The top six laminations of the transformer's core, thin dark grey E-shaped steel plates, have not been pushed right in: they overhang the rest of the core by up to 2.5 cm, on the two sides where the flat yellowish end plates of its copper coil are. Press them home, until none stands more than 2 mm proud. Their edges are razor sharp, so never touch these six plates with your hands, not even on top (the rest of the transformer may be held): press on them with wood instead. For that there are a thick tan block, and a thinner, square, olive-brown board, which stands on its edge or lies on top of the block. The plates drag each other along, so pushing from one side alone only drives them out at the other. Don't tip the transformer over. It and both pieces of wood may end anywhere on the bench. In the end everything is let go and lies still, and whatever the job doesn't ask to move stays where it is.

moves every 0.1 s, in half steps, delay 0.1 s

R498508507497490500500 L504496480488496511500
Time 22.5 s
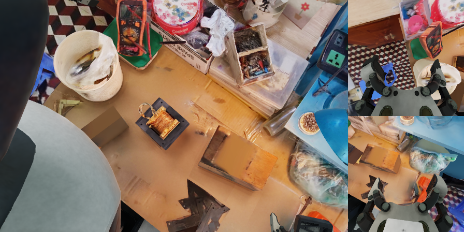C578 R575721240517560578598498481121e497658159 L439718388545582536565497424121e369673300

R499514514495478497500 L507492459476492521500
R500516518493474495500e576472486 L520482453475492522500
R502518520493474498500e585462484 L521482455473492524500e516484555
R495524515489470499500 L520484456474492525500e467438604
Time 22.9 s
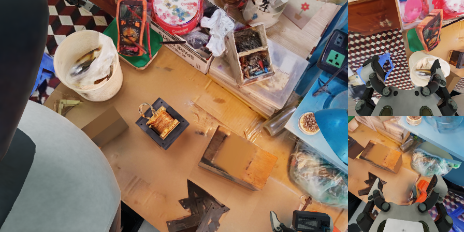C578 R575723243510561579600495491121e503657158 L439717381532591526570495429121e372674303

R498522515490472498500 L511486458476494527500
R500516518493472498500e578468506 L498490459475496532500
R502518517493472498500e586458507 L501488459474496531500e498378622
R501522513489472496500 L498486464475494530500
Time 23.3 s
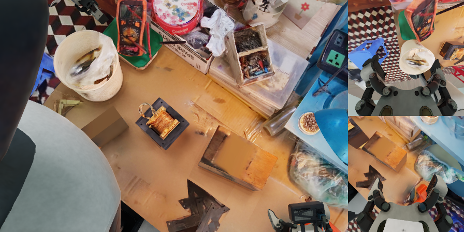C578 R574727247493565575599495514121e519651159 L443715369513599504576493436121e367655328

R499522514490472495500 L499488466477492528500
R500516518493472495500e576464526 L504488462475492530500
R503516519493474498500e582456532 L502490463475492530500e566414559
R501520513490472498500 L504492465476492527500
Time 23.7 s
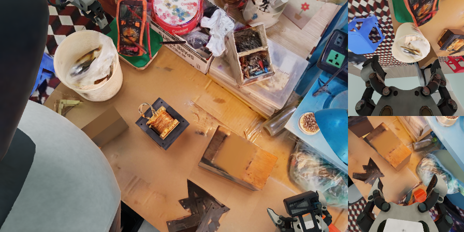C578 R573731251480569569594494533121e533646163 L444713359493598483581496442121e375637344

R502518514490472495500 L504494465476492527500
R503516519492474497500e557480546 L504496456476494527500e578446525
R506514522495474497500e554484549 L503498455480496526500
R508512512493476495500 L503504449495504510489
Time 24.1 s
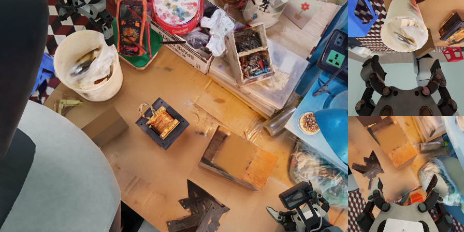C578 R572735254469573560586495551121e544642171 L445712349477591464585500447121e388626350

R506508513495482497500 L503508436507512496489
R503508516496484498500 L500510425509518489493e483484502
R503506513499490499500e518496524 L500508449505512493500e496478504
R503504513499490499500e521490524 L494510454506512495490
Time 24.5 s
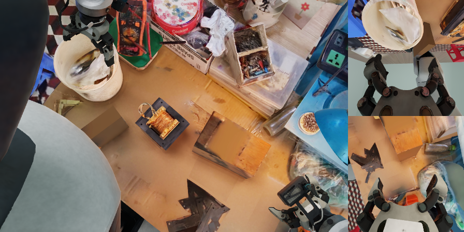C578 R572737256462576553578495562121e549643177 L446714337477592468581500441111e389623351

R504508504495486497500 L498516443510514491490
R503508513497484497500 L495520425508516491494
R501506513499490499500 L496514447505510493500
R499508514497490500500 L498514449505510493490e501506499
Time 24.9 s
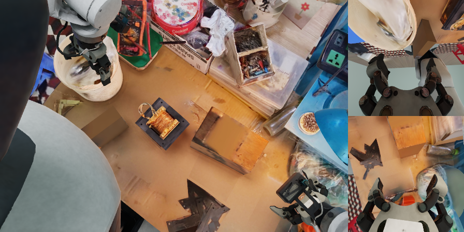C578 R572739257459578547572496570121e552644182 L446717326479595476575500434101e388623350

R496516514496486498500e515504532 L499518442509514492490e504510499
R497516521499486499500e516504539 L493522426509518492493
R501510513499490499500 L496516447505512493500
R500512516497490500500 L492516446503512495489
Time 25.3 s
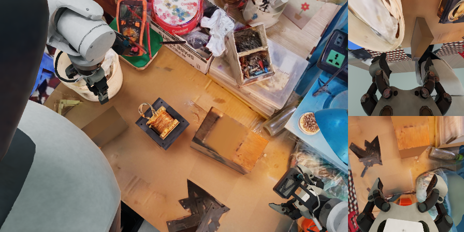C578 R571742259455579541565497576121e554645188 L446720315483597484569500428092e390624350

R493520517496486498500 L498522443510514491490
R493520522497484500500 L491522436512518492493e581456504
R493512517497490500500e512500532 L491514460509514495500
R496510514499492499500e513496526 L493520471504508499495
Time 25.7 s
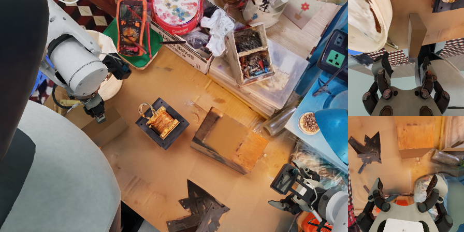C578 R570745262452581535557499582121e554648193 L446724304489599491563500422081e400619351

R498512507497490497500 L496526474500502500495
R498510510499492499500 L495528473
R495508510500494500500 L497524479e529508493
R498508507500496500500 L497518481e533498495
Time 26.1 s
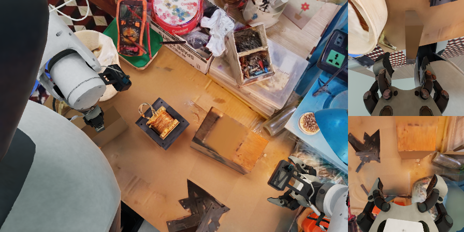C578 R569747263451582531552499585121e556648198 L445729299489599491562500421077e405621350

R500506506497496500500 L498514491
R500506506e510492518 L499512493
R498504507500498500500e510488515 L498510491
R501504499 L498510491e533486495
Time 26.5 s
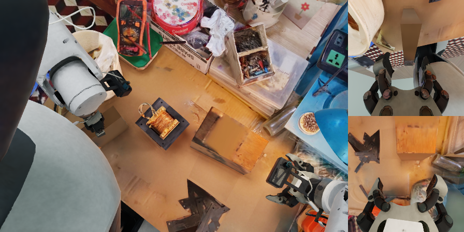C578 R569748265450581530551500586121e556649200 L445731297489599492561500421077e409622349

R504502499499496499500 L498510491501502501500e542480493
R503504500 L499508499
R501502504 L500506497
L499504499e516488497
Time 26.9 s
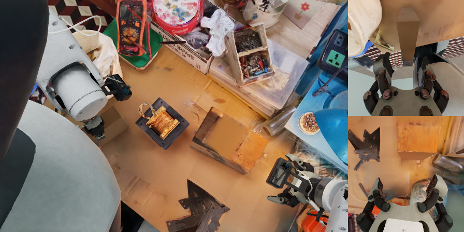C578 R569749264450582528549500587121e557648202 L445733295489599492561501420077e414620348

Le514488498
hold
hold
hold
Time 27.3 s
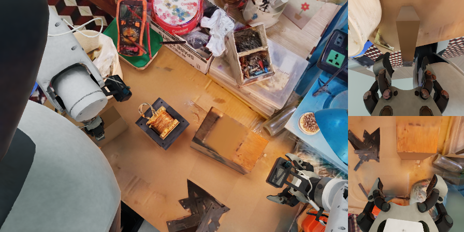C578 R569749265450582528549500587121e557648202 L445734295488599492561501421077e416619348

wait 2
R487494506498504489500 L497524500501500499494
R474488515497508476500 L495546497501500499494
R461480519499508474500 L488558492499500501490
R459482517499508474500 L489560494499500501493e532524482
R462488520492504475500e503480479 L492536497500500500460e535504485
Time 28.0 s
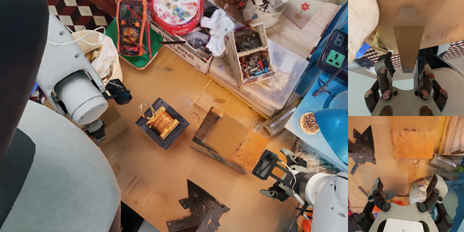C578 R565747268466590529554493584121e556645193 L444742294489599492561500421067e418624346

R462492523486502478500e505494503 L496512501501500501460
R465494533484500476500 L501498501500500500460
R466496540484500479500 L501496501500500500460
R470496532494498490500 L499496501500500500460e524480494
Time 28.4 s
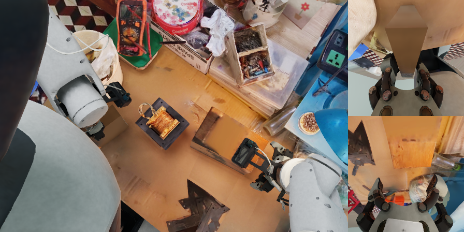C578 R561747271483596520555493583121e556645192 L443745294489599492561501421043e421624345

R478500530493498493500 L500492500500500500460e529472493
R487506522487500488500e503514540 L500488500
R480506528488500489500e504512544 L503488500
R490502519493500493500 L502490496
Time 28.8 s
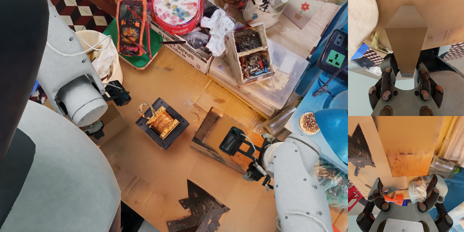C578 R556748277492599510555495583121e555649199 L443744295489599493561501421043e425620344

R493502514496500496500 L500490497e519480494
R497506508493500495500 L502490496e520478493
R494508511492500497500 L503490500
R494508511492500497500e504502531 L501492499
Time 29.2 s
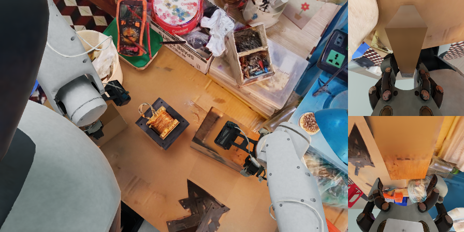C578 R555749279497600505555497584121e555651204 L443742294489599493561501421043e427617343

R494506511493500495500e507496532 L500492497
R499504511492500494500 L500492497e512484495
R498504510495500497500 L501492499e516482494
R495502507 L501494499
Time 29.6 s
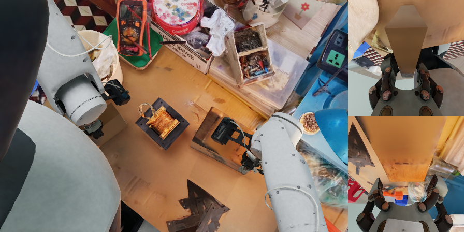C578 R554750281500600500555500583121e556652209 L443741294489599492561501421043e428616343

hold
L500498497
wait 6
R501514501 L518500514500496500490
R503528503 L536500529500494500490
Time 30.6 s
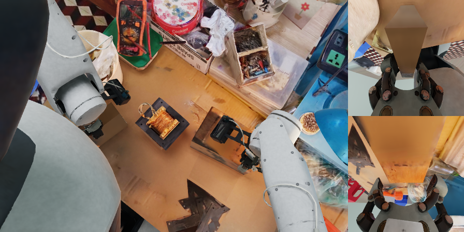C578 R554750281500600499555500584121e555652210 L443741294489599493561501421043e429615342

R500530500 L556502549501494499490
R497524497 L562502555501494499490
R499520499 L562502555
R500514500e506492510 L540500537
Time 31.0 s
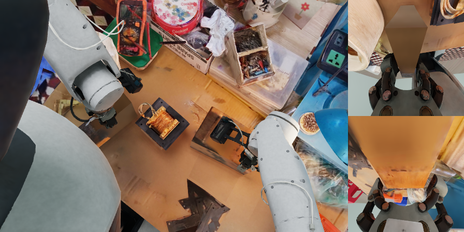C578 R554755282500600500555500584122e554654212 L453741302488599491564501423043e431612341

R499516499e508490512 L539500535503496500490
R503514500 L543500537501494501490
R504510499 L540500534503494497490
R503504500501502499460 L528500526501494499490e496508501
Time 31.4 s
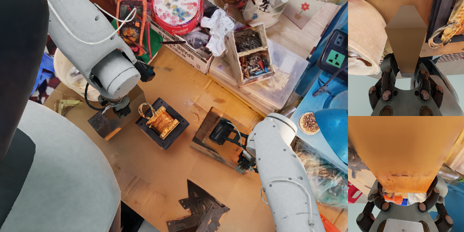C578 R554758281499600499555501584122e555654214 L460741309488599492567502425043e433612340

R503500500501502499460 L522502518500494500490
R500500497501504499460 L527502524503492500490
R496500496 L524502524501492501490
R496502496e508488503 L515500514
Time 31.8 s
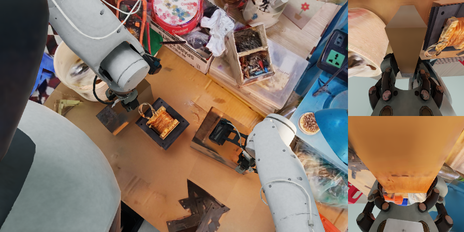C578 R554758281500600500555500583121e555653214 L465741313488599492570502428043e433613340

R491502490500504500490e508488501 L513500512500496500490
R488502487 L515500511500496500490
R484502485499502501490 L518502514501494499490
R484504488 L509502508
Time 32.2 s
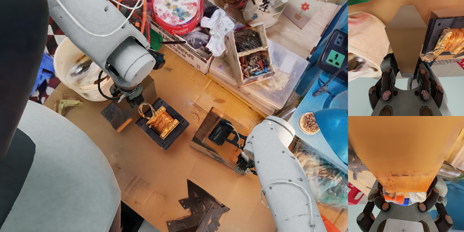C578 R554758280502600500558499582121e556652213 L468741316488599492572503430043e434613339

R484504488498500504490 L507502505
R482504486 L508500509
R478504484500502503490 L511500509500496500490
R477504483 L512500511
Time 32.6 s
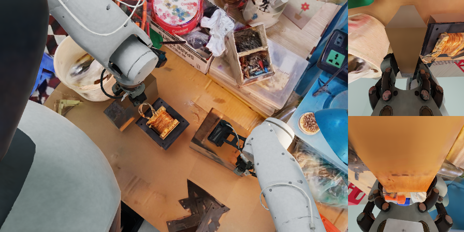C578 R553758279502600500559499581120e556652212 L469741317488599491573503432043e434614339

R477506483 L512500511501496501490
R478506487 L507502507
R482506489 L503502503
R482506489
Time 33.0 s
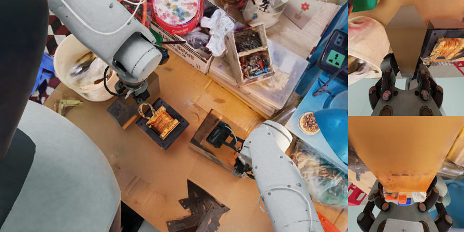C578 R552757278502600501560498580120e556651211 L471741318488599491574503433043e435614339

R482506489
R482506489
R484506490
R484506490
R484506490
R484506490
R484506490
R484506490
R484506490
R484506490
R484506490
R473506481496502504490
R462506469497506505490
R450506461498508504490
R442508452498508504490
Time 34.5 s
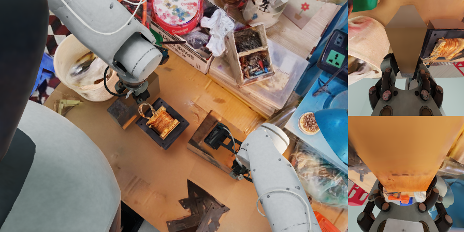C578 R551757276503600501562498578119e556651210 L471741318488599492574503433043e435614339

R437508449497508505490
R437508446495508507490
R442508450495506507490
R448508453497506505490
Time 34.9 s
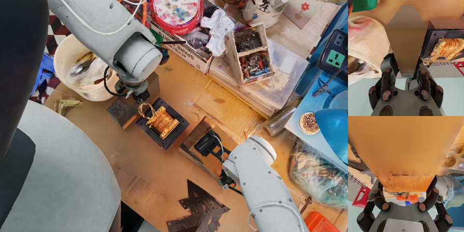C578 R542757269503600501569497572119e556651204 L471741318488599492574503433043e435614339

R454508457497504505490
R458510462495502507490
R500500500500500500490
R500500500500500500490
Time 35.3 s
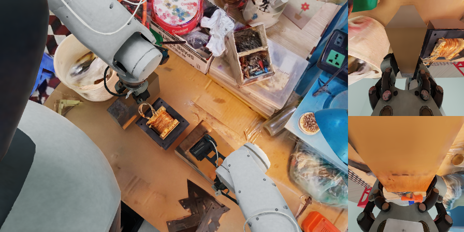C578 R539757266503600502572497569119e556650202 L471741318488599492574503433043e435614339

R508502509
R508500509
R507500507
R505500506
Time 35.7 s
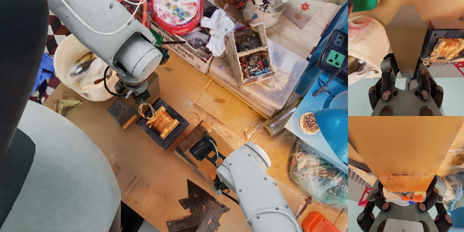C578 R539757266502600500572498569119e556650202 L471741318488599492574503433043e435614339

R505500506
R505498506501500499514
R505496506
R514474501507500502500
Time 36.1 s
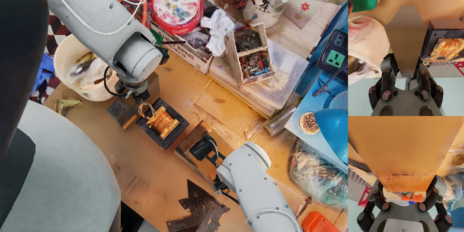C578 R539757266502600501572498569120e556649201 L471741318488599492574503433043e435614339

R519454494509502508500
R541466474516504515496
R555486460523506520500
R500500500500500500500
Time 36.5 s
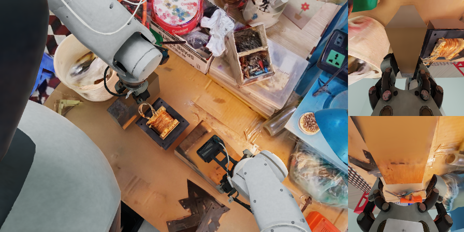C578 R543751265493599512572497569119e558643196 L471741318488599492574503433043e435614339

R500500500500500500500
R476492521513496512500
R521500481
R503500495
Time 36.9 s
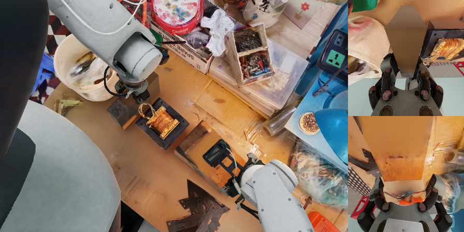C578 R544751265491599514573497569117e558641193 L471741318488599492574503433043e435614339

hold
hold
R515500481508504509491
R529500464517506519491
R543520449517508519474
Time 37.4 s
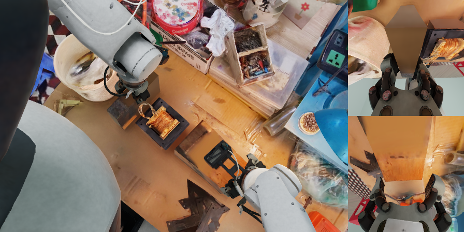C578 R544751264485597520573497568112e558639191 L471741318488599492574503433043e435614339

R538538453516508518479
R526558469517508517466
R500500500500500500475
R500500500500500500484
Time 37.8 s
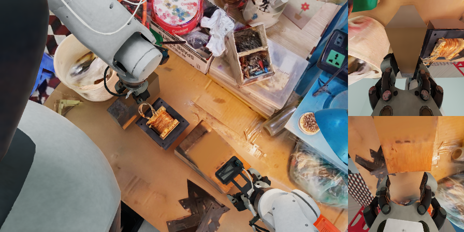C578 R545752258474593527574501567084e558635187 L471741318488599492574503433043e435614339

R506500500
R510494502
R506492500
R500492500
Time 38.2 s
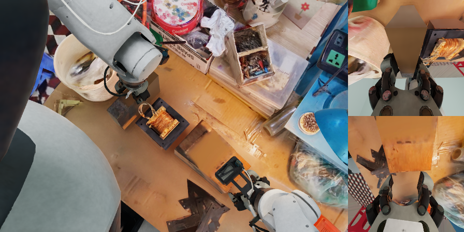C578 R545751258474593527574501567068e558634186 L471741318488599492574503433043e435614339

R501498501
hold
hold
R519498497501502501500
R533498492505502503500
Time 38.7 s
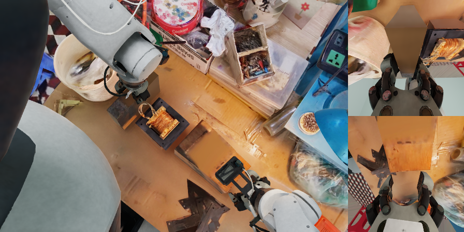C578 R545750258473592528574502567068e558633186 L471741318488599492574503433043e435614339

R539506490508504503500
R532514491509504508500
R516532491511504509500
R505546493509506508500
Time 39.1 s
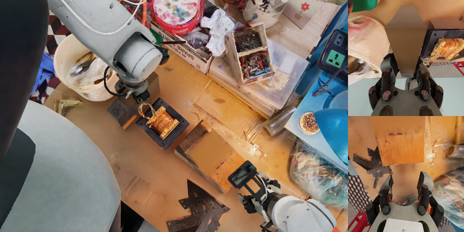C578 R551751257470589535575500566068e558634186 L471741318488599492574503433043e435614339

R495536491504504507500
R492530497502502506500
R494530502504502504500
R490530501504502504500
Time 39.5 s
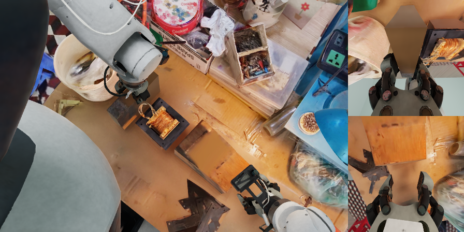C578 R551758257467586540577500563068e557638188 L471741318488599492574503433043e435614339

R492526499504502504500
R493518498
R494514500
R494512502501500501500
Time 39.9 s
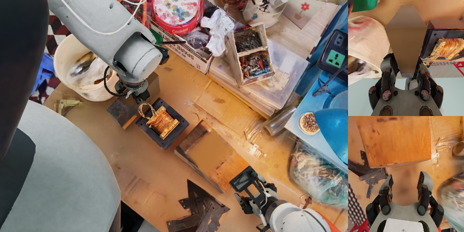C578 R551761258466584542578500563068e556642190 L471741318488599492574503433043e435614339

R493512501503500503500
R492514499
R493514501501500501500
R493512501503502503500
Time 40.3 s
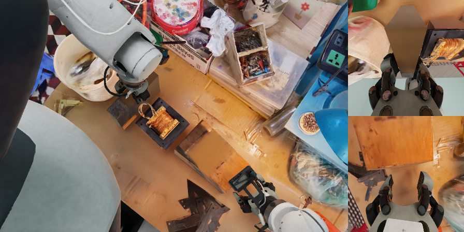C578 R550763258465583544578500562068e556644191 L471741318488599492574503433043e435614339

R496508498
R496506496
R496502498
R496502498
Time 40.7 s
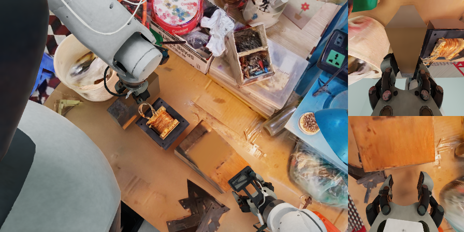C578 R549764259465582545579500562068e555645191 L471741318488599492574503433043e435614339

R496502498
R497502497
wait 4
R490498506500498500500 L506500495
R482496513501496499500 L510500491
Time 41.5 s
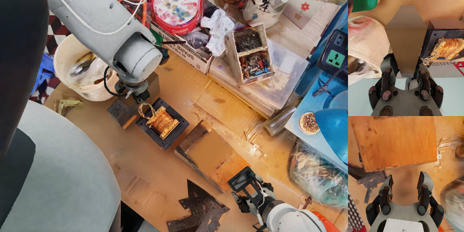C578 R549765258464582545579501562068e555645191 L471741318488599492574503433043e435614339

R479494519 L515500487
R483492517 L515500487
R483490517 L515500487
R477486523 L515500487
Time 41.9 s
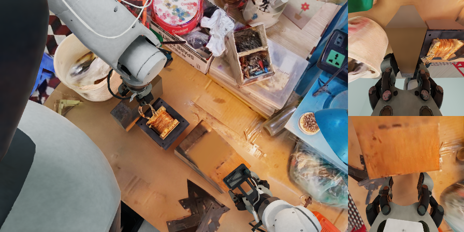C578 R546764260465583544578500563068e555645191 L473741316488599492574503433043e437615337

R473484527 L514498485
R471482528 L515498487
R476484527 L515500487500502500490
R476484527 L515500487
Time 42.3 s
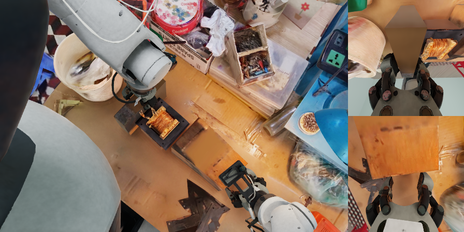C578 R544763262465583543578500563068e556644191 L476741314488599492574504433043e438616336

R477484528 L514500485
R474482531 L515500487
R478484527 L510500491
R480484526 L508500491
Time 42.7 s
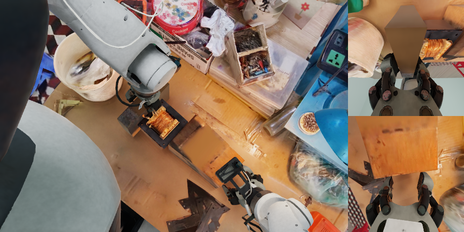C578 R542762263466584543578500563068e556644191 L478741312487599492574504433043e440616334

R480484526 L506500492
R481486524 L506500492
R480486526 L508498491
R480486526 L508498491
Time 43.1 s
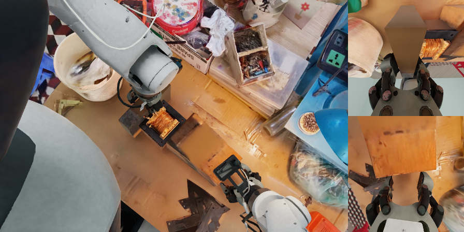C578 R540762265466584543578500563068e556644191 L479741311487599492574504433043e441617334

R480486523 L506500492
R482486522 L508500491
R482486522504500504500 L511500488
R482486522504500504500 L511498488
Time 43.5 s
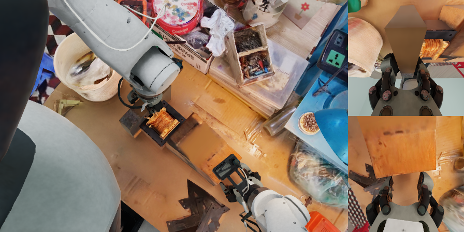C578 R540761265466584542578500563068e556644191 L479741311487599493574505433043e441617333

R482486522507500505500 L509498489
R482486522507498505500 L509498489
R482486522505498506500 L509498489
R482486522505498506500 L509498489
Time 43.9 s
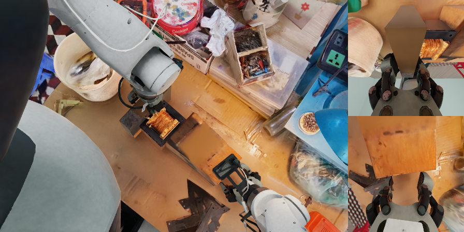C578 R540761265466584542578500562068e556644191 L479741311486599493574505433043e441617333

R483488523507500505500 L509498489
R483488523507500505500 L509498489
R483488523507500505500 L509498489
R482488522505498503500 L509498489
R482488522505498503500 L509498489
R483488523505500506500 L509498489
R483488523505500506500 L509498489
R483488523507500505500 L509498489
R483488523507498505500 L509498489
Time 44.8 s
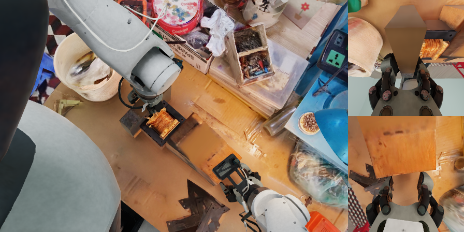C578 R540761265466584542578500562068e556644191 L479741311486599493574505433043e441617333

R482488522507498505500 L509498489
R482488522505500503500 L490502506
R483488523505500503500 L472504522496502496490
R495488510505500506500 L470510524
